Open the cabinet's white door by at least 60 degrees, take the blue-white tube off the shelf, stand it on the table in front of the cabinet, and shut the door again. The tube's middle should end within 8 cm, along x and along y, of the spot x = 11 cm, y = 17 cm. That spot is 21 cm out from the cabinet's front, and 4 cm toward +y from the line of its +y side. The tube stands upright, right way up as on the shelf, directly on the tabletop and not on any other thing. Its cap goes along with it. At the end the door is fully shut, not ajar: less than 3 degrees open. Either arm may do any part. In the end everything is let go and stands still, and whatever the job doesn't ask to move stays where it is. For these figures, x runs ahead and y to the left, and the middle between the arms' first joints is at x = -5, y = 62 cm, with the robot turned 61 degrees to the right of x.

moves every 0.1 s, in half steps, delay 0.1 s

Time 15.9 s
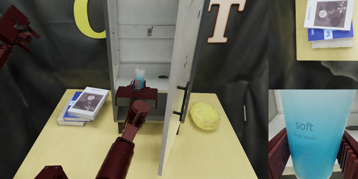C537 R502623425512510599599500488039e472589266 L376593468549583526488535407092e322591511

R501500471
R500500487
hold
hold
hold
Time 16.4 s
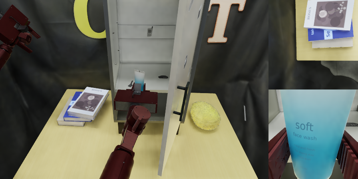C537 R502623422513510599599500487039e473589260 L376593468549583526488535407092e322591511

hold
R490502488
R483504476500498500500
R472508457500496500500
R464514446500494500500
R450530435501492503500
R442542427501492503500
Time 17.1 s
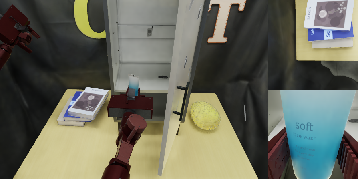C537 R493625411508509599600500492039e473594248 L376593468549583526488535407092e322591511

R439564430499492502500
R440576437500492500500
R442592447500492500500
R444600455499492502500
R445604457499492502500
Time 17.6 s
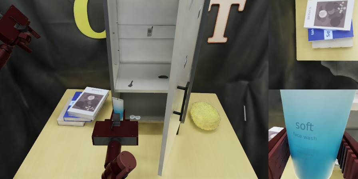C537 R478643396501509600600500499039e474609233 L376593468549583526488535407092e322591511

R443604456499492502500
R443604458501492503500
R443604458501492503500
R443606458499492502500
R444604459499492502500
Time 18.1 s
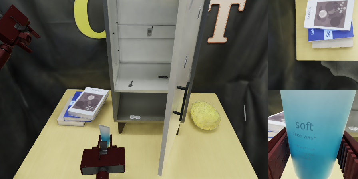C537 R463669386493509599600500507039e471631224 L376593468549583526488535407092e322591511

R458604468
R469602478499496502500
R482594487e494542513
R494582495e496536518
R497562501
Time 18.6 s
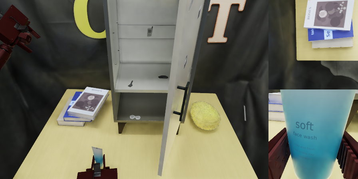C537 R455696379489509599599500511039e467646222 L376593468549583526488535407092e322591511

R497550501
R497534501
R498522499
R500516500
R500514500
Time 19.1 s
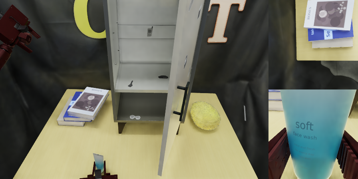C537 R455705379489509599599501511039e466651224 L376593468549583526488535407092e322591511

R500508500
hold
hold
hold
R500500500500500500524
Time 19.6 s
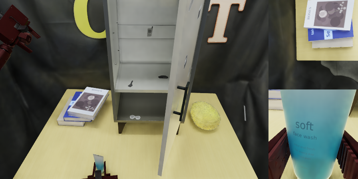C537 R455705379489509599599501511039e466652225 L376593468549583526488535407092e322591511

R499500502500500500524
R500500500500500500508
hold
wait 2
R501498485
R503494468
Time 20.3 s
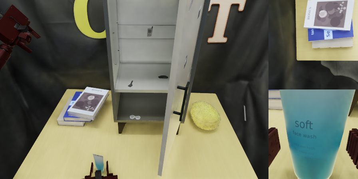C537 R454705378489508599599501511062e466650222 L376593468549583526488535407092e322591511

R512484444
R518478428
R541456422496504498500
R559438422492504498500
R577422426490504497500
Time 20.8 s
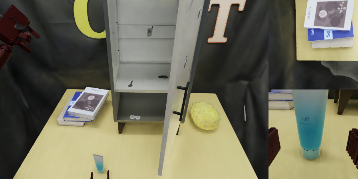C537 R462697361490512599600502510062e463637210 L376593468549583526488535407092e322591511

R585414428491504496500
R593414434494504495500
R596418441493506496500
R607422455495506497500
R616428464497504496500
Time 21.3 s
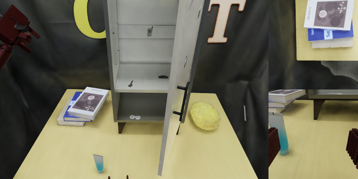C537 R486677344495519598600502505062e460613202 L376593468549583526488535407092e322591511

R623438476499506497500
R625446486499506497500e519464534
R626452493501504498500e526472546
R626452498503504499500
R626456498503506499500
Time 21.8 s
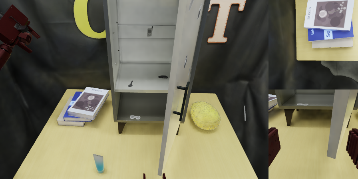C537 R516665340499520598600501501062e463604208 L376593468549583526488535407092e322591511

R628458499
R606464530501504498500
R580474560
R534486579
R506498588
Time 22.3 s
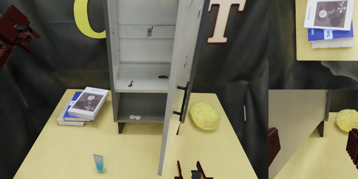C537 R544654347503518598600499497062e471604224 L376593468549583526488535407092e322591511

R480500568
R467500544
R463500526502502501500
R465500516
R462498514e492484485
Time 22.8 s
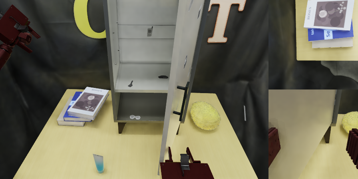C537 R536656361504518598600500496062e473604229 L376593468549583526488535407092e322591511

R458498517500504500500
R444498528500508500500
R432498538500510500500
R424500549500510500500
R420498558500510500500
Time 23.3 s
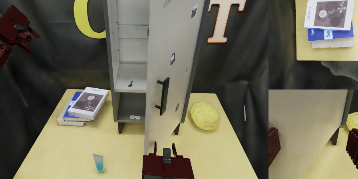C537 R521656370511518598599499489062e471603225 L376593468549583526488535407092e322591511

R422498566501510503500
R425498570501512503500
R433500576500512500500
R438500581500510500500
R444502586501512503500
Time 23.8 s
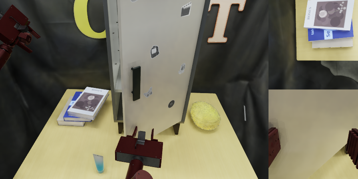C537 R504654389522518596597499478062e474613231 L376593468549583526488535407092e322591511

R448502591501512503500
R458502593500510500500
R465502597500510500500
R474502588502510501500e502570590
R479500579502508501500e497562583
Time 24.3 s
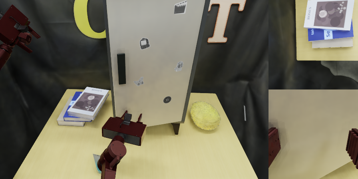C537 R494654413532517593595499468062e477629249 L376593468549583526488535407092e322591511

R488502561499508502500
R489500548
R495500533500504500500
R499500524
R497500514
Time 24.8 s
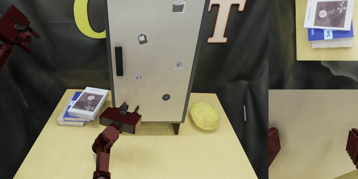C537 R493654424536517592593499463062e476637262 L376593468549583526488535407092e322591511

R500500504
hold
hold
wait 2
R496496489
R494492477
